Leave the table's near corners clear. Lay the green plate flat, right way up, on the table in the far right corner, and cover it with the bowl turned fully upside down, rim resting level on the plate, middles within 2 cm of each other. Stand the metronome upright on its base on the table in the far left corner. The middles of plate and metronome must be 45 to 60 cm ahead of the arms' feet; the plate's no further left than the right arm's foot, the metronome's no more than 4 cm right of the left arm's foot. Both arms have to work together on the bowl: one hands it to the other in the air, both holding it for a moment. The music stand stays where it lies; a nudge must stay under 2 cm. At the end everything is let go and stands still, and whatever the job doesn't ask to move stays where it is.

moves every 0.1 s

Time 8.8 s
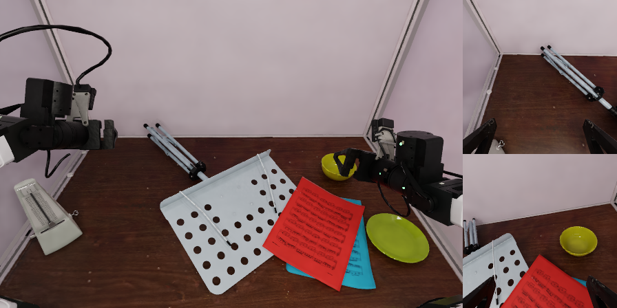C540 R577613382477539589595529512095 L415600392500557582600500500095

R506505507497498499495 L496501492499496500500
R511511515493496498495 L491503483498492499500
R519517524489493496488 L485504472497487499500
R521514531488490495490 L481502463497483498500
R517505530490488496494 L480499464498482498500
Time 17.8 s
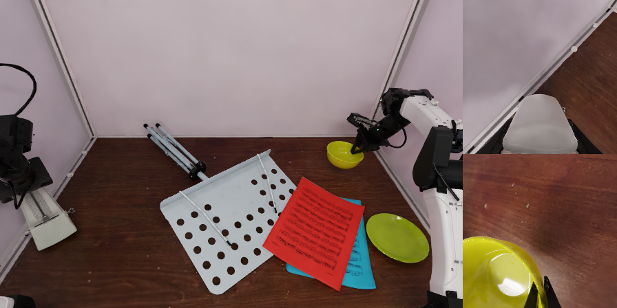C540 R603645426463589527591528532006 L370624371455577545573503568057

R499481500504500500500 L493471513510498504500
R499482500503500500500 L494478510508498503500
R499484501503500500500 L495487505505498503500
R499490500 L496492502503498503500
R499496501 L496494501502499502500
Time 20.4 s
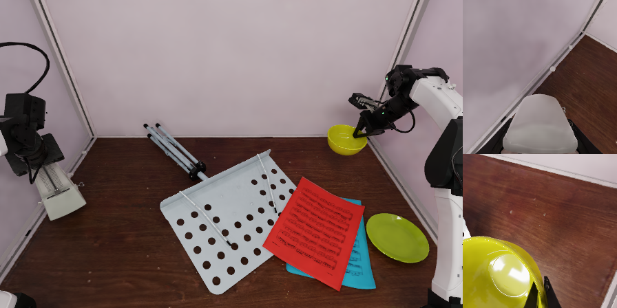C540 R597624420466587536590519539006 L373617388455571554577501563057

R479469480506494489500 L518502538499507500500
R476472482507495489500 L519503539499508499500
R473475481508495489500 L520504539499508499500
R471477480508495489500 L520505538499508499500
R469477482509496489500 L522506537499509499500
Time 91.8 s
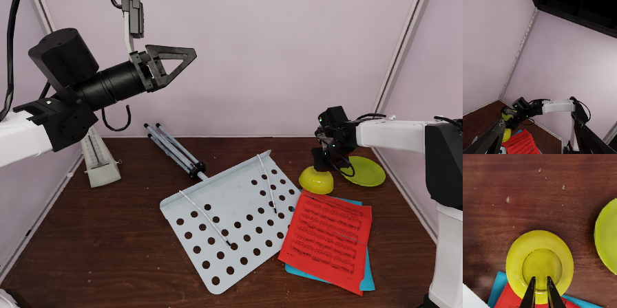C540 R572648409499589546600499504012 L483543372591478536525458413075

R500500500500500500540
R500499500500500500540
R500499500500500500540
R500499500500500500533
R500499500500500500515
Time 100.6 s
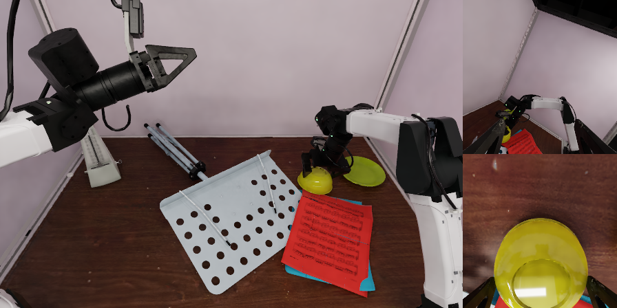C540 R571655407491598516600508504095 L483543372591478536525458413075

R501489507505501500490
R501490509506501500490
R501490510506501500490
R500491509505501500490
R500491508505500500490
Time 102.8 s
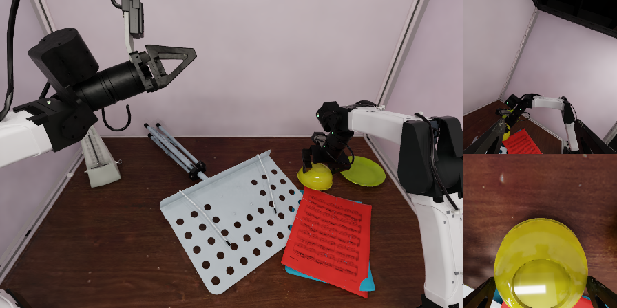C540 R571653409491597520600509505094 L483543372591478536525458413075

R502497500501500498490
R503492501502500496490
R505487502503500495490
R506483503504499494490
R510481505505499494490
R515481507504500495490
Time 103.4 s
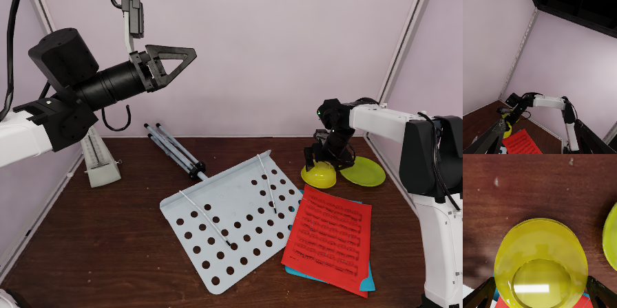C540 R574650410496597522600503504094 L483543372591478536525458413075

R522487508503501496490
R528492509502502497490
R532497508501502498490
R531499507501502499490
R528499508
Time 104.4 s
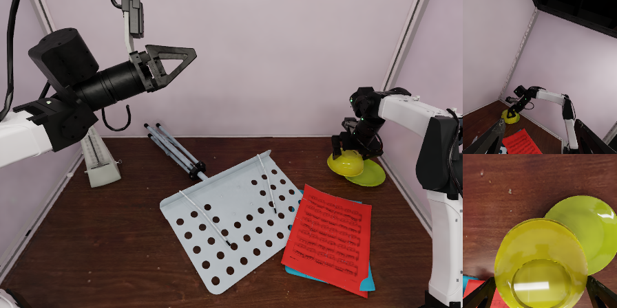C540 R597643416502596528600500496094 L483543372591478536525458413075

R524517506496501501490
R524521506496501501490
R524522506495500501490
R524522506495500502490
R523522507496500502490
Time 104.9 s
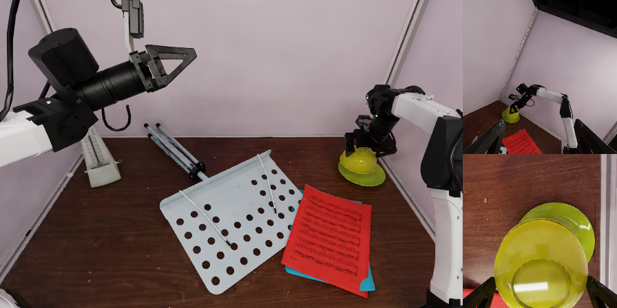C540 R608643419503596528600499492094 L483543372591478536525458413075

R521523506496500502490
R512524502495499502490
R504528502496499502490
R499531501496498502490
R496530501496498502490
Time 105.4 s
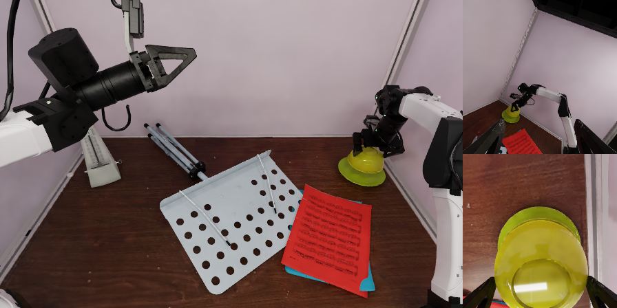C540 R614644420504596528599499490094 L483543372591478536525458413075

R496534501496498502490
R496538500496498502490
R496538499495499502490
R496538499495499502490
R496536500496499502490
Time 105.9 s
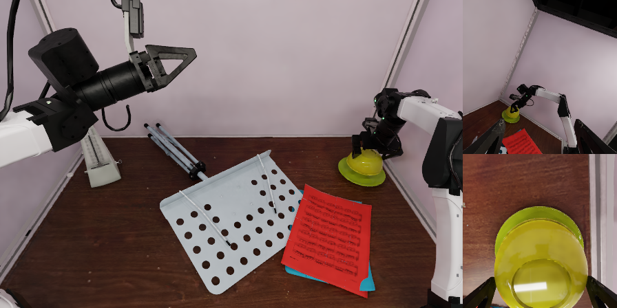C540 R614646420504596528600499490094 L483543372591478536525458413075

R496536500496499502490
R496538498496499502490
R496535499496499502490
R496533498496499502490
R496528499496499502490
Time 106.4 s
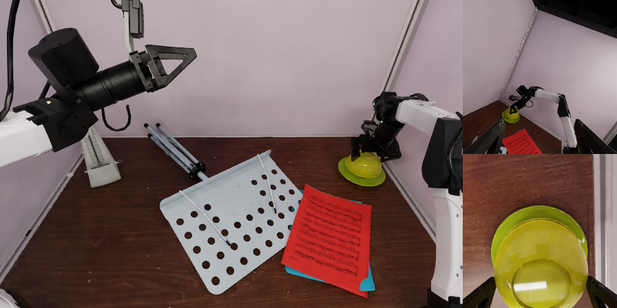C540 R614649420504596528600499490094 L483543372591478536525458413075

R496528499496499502490
R495528498496499502490
R496528498496499502490
R496526497496499502490
R496518497497499502490
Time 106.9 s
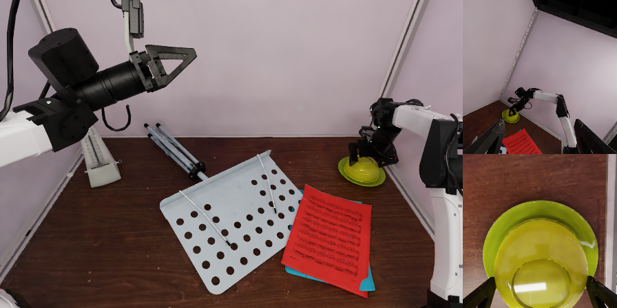C540 R614655420503597525600500491094 L483543372591478536525458413075

R497506500
R498501501
R498501501
R498501500
hold
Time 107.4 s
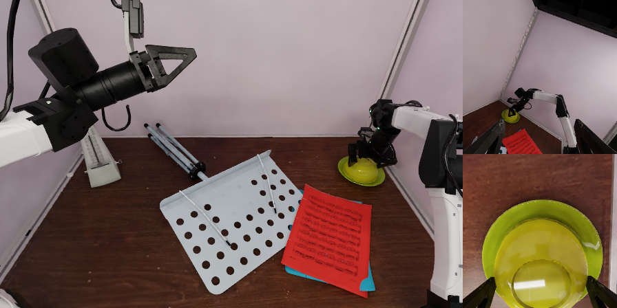C540 R614656420502597526600501491094 L483543372591478536525458413075

R499501498
R500501498
R500501498
R500501498
R500501498
R500501498
R500501498499500500508
R500501498
R500501498
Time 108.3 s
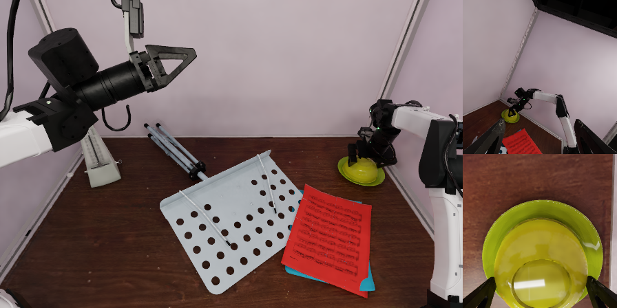C540 R613656420502597526600501491094 L483543372591478536525458413075

R500501498
R500501498
R500501498499500500514
R500501498
R500501498
R500501498
hold
R500495499
R500489499
R500480498
R500471497
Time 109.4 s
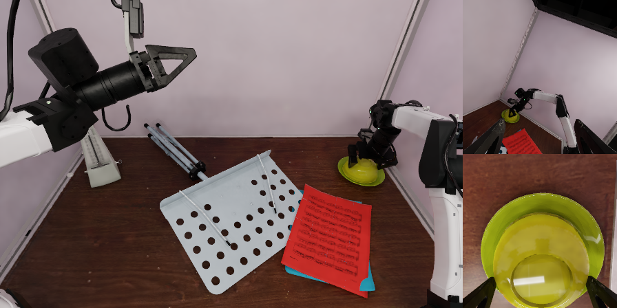C540 R613656418501598522600501491095 L483543372591478536525458413075

R499457495
R498444495505500499500
R490433483506500499500
R483418475509500499500
R486424482511501499500
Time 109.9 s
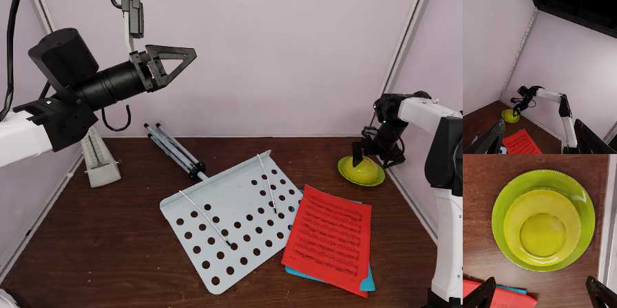C540 R612645410500598517600501492095 L483543372591478536525458413075

R482429478510501499500
R480440475507501499500
R481453472504502499500
R484454476505502499500
R492461487506503499500
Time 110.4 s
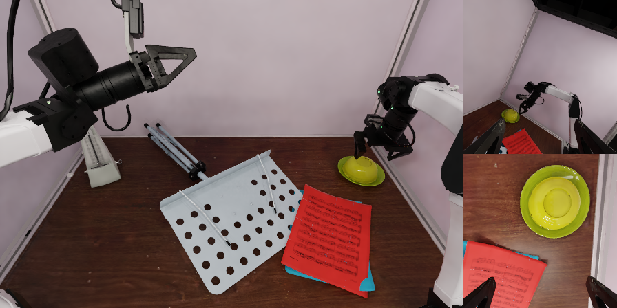C540 R605631401500598519600501494095 L483543372591478536525458413075

R497470495506503499500
R500478499506503499500
R500480502507503499500
R500480504507503499500
R500480504507503499500
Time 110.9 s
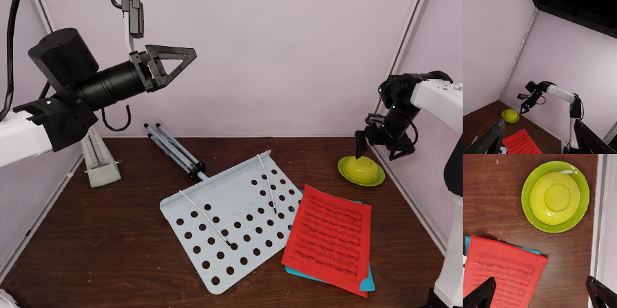C540 R604628399500598519600501493095 L483543372591478536525458413075

R500479504507502499500
R500482505507502499500
R500487505505501499500
R499494505503500499500
R500500505
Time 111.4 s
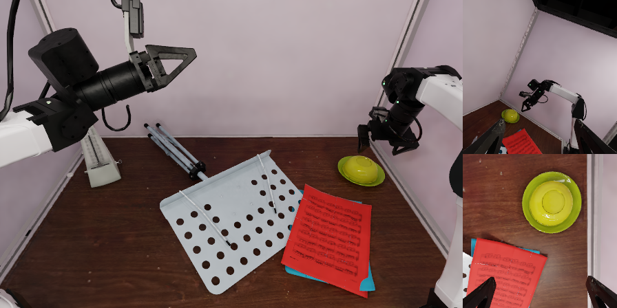C540 R604623399502597524600501491095 L483543372591478536525458413075

R500501505
R500501505
R500501503
R500502502
R500504501
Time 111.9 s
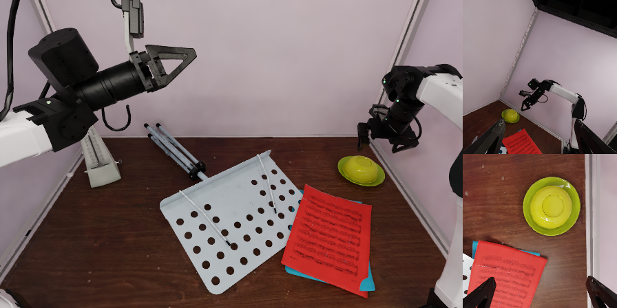C540 R604622400502597526600500491095 L483543372591478536525458413075

R500505500
R500505500
R500505500
R500505500
R500504500
R500503500
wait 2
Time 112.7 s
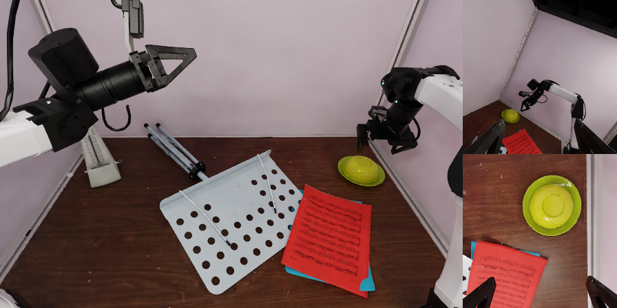C540 R604623400502597525600500491095 L483543372591478536525458413075

hold
R494503489500498500500
R488506480501496500500
R481510467501494500500
R477505460503492500500
R477498463506492501500
R477499465507492501500
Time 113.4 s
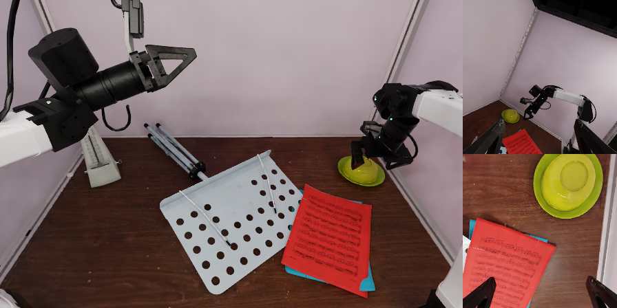C540 R597629387500597522600500499095 L483543372591478536525458413075

R477504465506492501500
R476509463504491501500
R483506474503494501500
R484506475504494501500
R483509473504494501500
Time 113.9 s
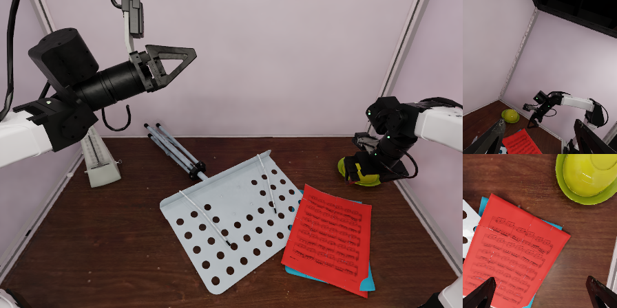C540 R589632376498597525600500508095 L483543372591478536525458413075

R481514464503493501500
R479514462503493501486
R480515465504494501486
R483516469503495501491
R484521470503496501484
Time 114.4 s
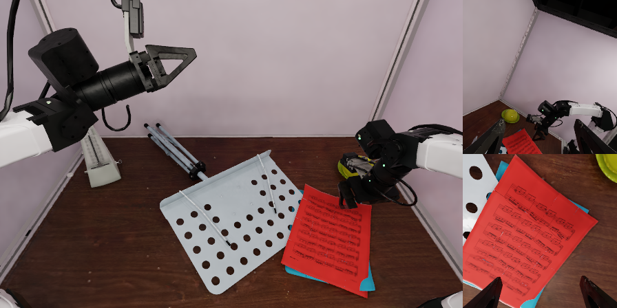C540 R580638362494596526598500521079 L483543372591478536525458413075

R485524471503496501484
R488522475502497501489
R489520478502498501479
R491518484503499501480
R493518484503499501488
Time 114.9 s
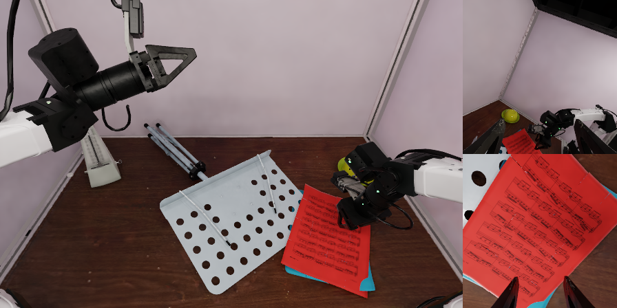C540 R574646353492596526596500528047 L483543372591478536525458413075

R495516485
R497512489503500501500
R498510491502501501489
R499510491502501501489
R499510491501501501492
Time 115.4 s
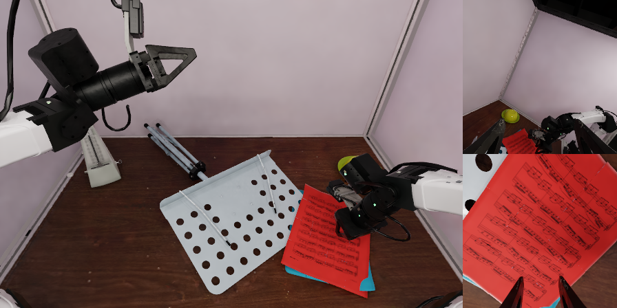C540 R572650350491596527595500531037 L483543372591478536525458413075

R500510490
R500509490501500501500
R500509490
R501507491
R502505493
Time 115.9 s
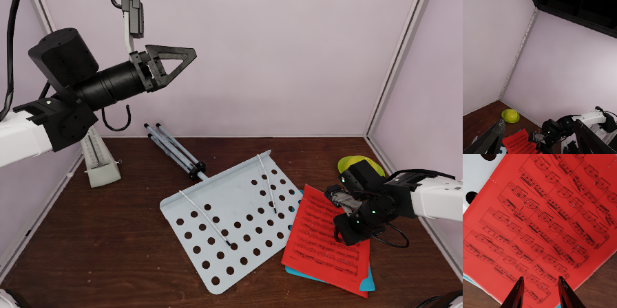C540 R571652348490596527595501532036 L483543372591478536525458413075

R503504495
R504504495
R504505494
R504505494
R504504495
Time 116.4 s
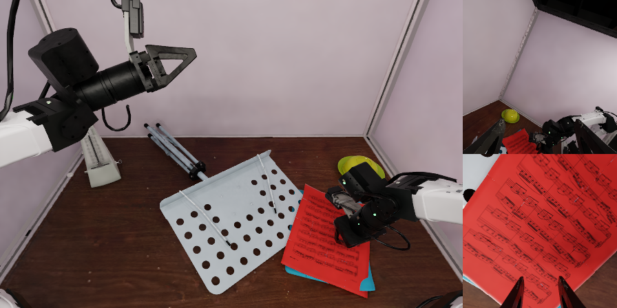C540 R571653347490596528595501531036 L483543372591478536525458413075

R502501498
R500500499
hold
hold
hold
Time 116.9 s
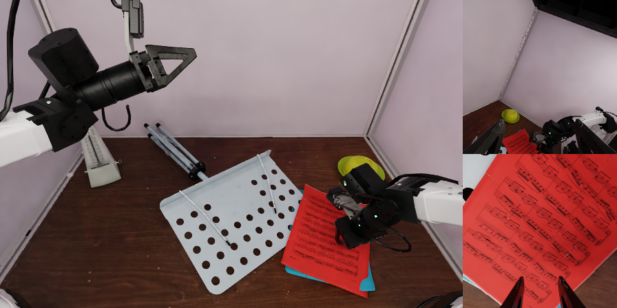C540 R571653347490595528595501530036 L483543372591478536525458413075

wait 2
R500508500
R500515500
R500521500
R499523501
R499521503
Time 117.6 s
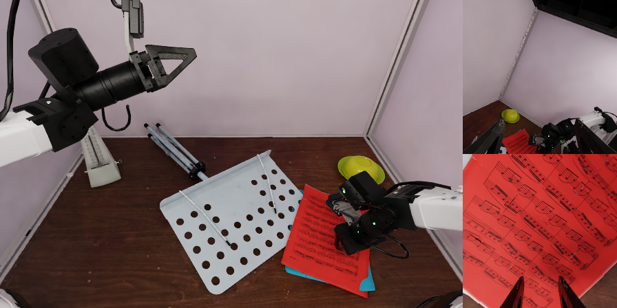C540 R572659346490596528595501531036 L483543372591478536525458413075

R498518504
R498514505
R498513504
R499513503
R499513502
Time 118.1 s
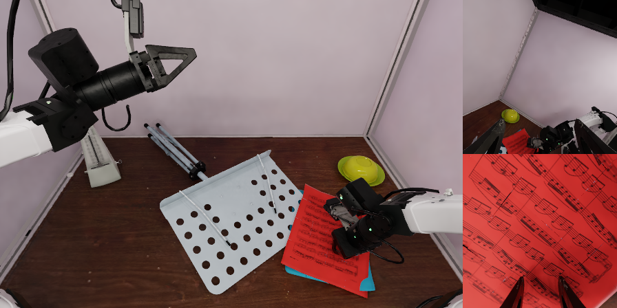C540 R571663347490595528595501531036 L483543372591478536525458413075

R499510502
R499506502
R497505502
R496505501499501499500
R494505501499502499500
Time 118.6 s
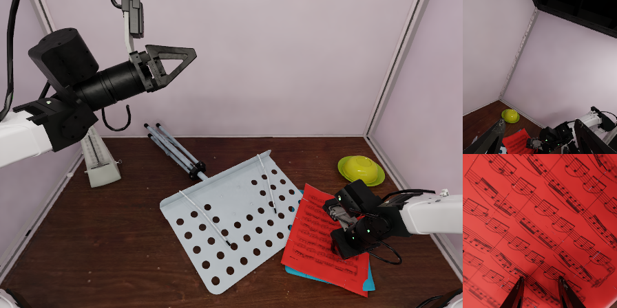C540 R571664347490595529595500531036 L483543372591478536525458413075

R492505502498503500500
R490505502498503501500
R489504503498503501500
R488504503497503501500
R487505503497503502500
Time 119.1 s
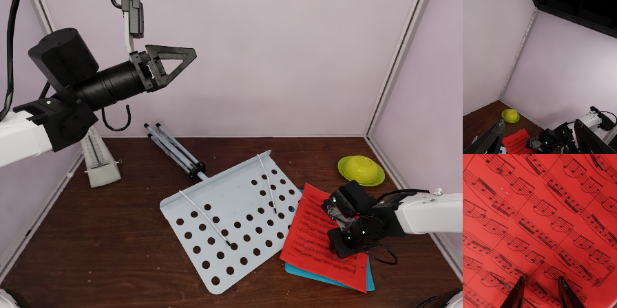C540 R570664348494595531596498526036 L483543372591478536525458413075

R488505503497502502500
R491505501497501502500
R492505501497500502500
R492504500497499502500
R492504500497499502500
R492504500497499502500
R492504500497499502500
R492504500497499502500
R492504500497499502500
R492504500497499502500
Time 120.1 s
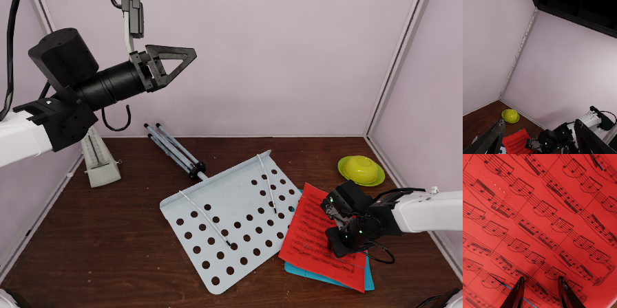C540 R569664348495595531597498524035 L483543372591478536525458413075

R492504500497499502500
R492504500497499502500
R492504500497499502500
R489504501497500502500
R487504502497500502500
R484504503497501502500
R483505503497502502500
R483505502497503502500
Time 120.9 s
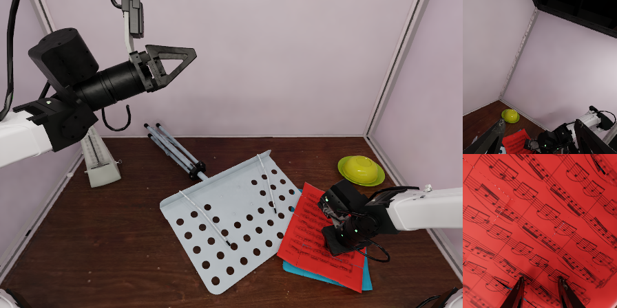C540 R567664349496595532597497522035 L483543372591478536525458413075

R484505502497503502500
R484505502496503502500
R484505502496503502500
R483505501496503502500
R484505500496503502500
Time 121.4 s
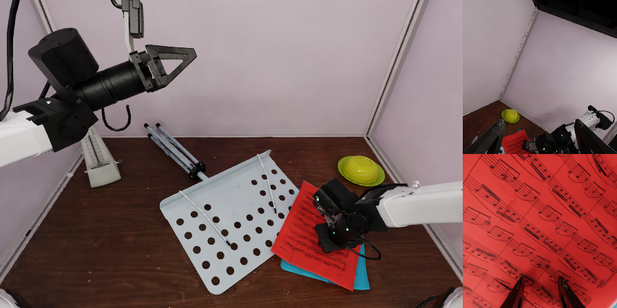C540 R563664351497594533598497518035 L483543372591478536525458413075

R485505500496503502500
R485505500496503502500
R488505499496502502500
R491505498496501501500
R493505498496500501500
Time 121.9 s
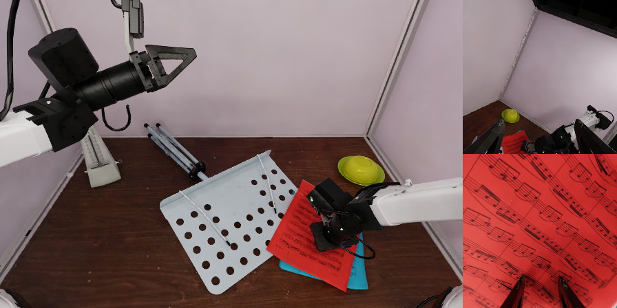C540 R561664352497594533599498514035 L483543372591478536525458413075

R493505498496499501500
R493505498496499501500
R493505498496499501500
R494505498496499501500
R494505498497499502500
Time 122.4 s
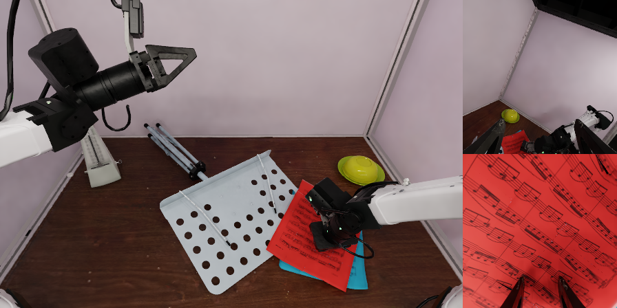C540 R561664352498595532599498514035 L483543372591478536525458413075

R494505498497498502500
R494505498497499502500
R494504498497499502500
R494505498497499502500
R494505498497498502500
R495503499498499501500
R496501500
R497500501499500501500
R498498502500500500500
R498493502
R498487502
R499477502
R500468502
R504454506
R510446508
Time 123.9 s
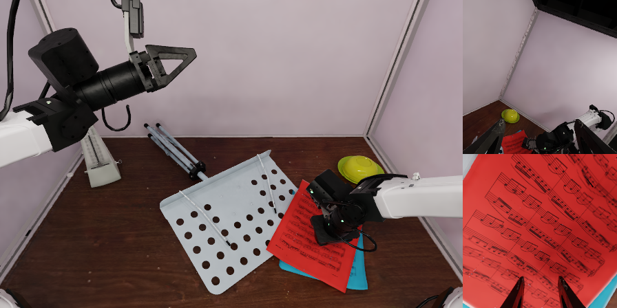C540 R560656353497594533599499514035 L483543372591478536525458413075

R521443512502500501507
R531443514503500500506
R542446519507500499520
R547448523510500500516
R550449528513499500527
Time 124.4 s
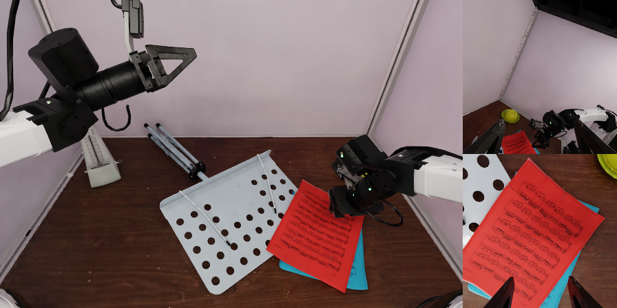C540 R572637360496591542600500508059 L483543372591478536525458413075

R550448532516498501517
R546447534518497501532
R544447535519496501522
R533453532517495501514
R524458529516495501500
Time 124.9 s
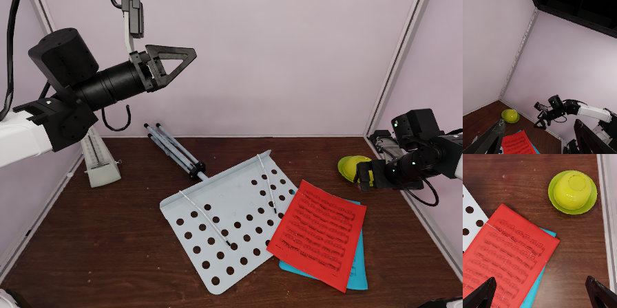C540 R591623371497583556600501504094 L483543372591478536525458413075

R511469520512494500500
R504477514509495500500
R501481510507496500500
R502482509507497500500
R503482509507498500500
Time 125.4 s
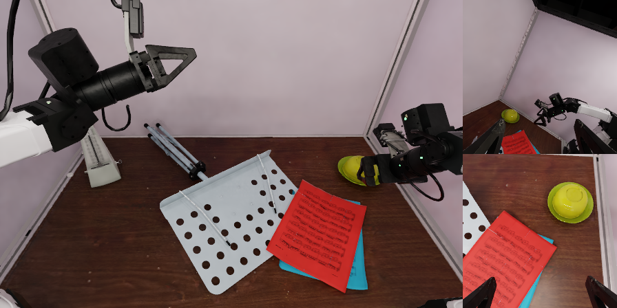C540 R592620373494581558600501508094 L483543372591478536525458413075

R503482509507499500500
R503484508506499500500
R501488505504499500500
R501494502
hold
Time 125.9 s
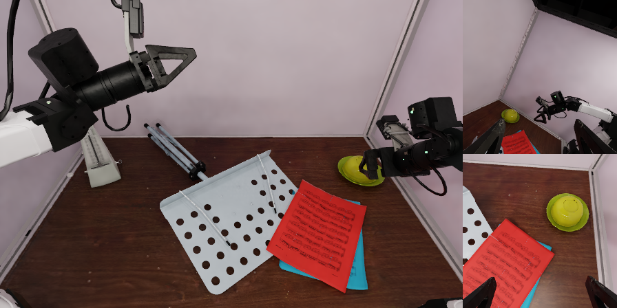C540 R593616375494578563600501509094 L483543372591478536525458413075

hold
hold
hold
hold
hold
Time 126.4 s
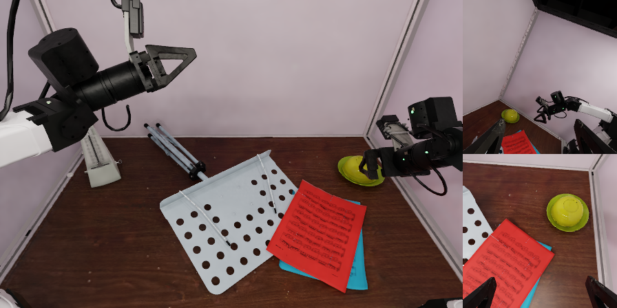C540 R593616375493578563600501510094 L483543372591478536525458413075

hold
hold
hold
hold
hold
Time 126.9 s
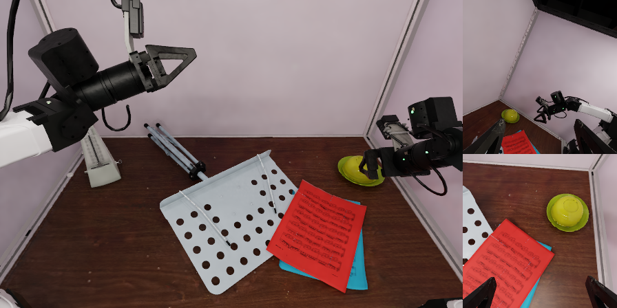C540 R593616375494578563600501510094 L483543372591478536525458413075

hold
hold
hold
hold
hold
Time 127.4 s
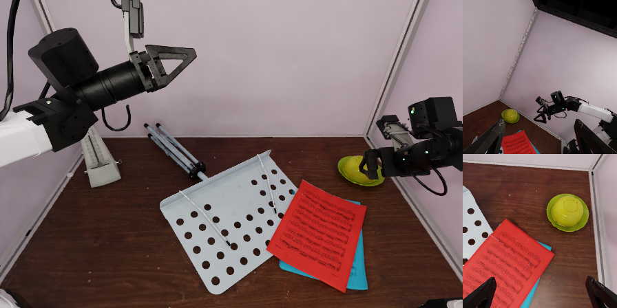C540 R593616375494578563600501510094 L483543372591478536525458413075

done
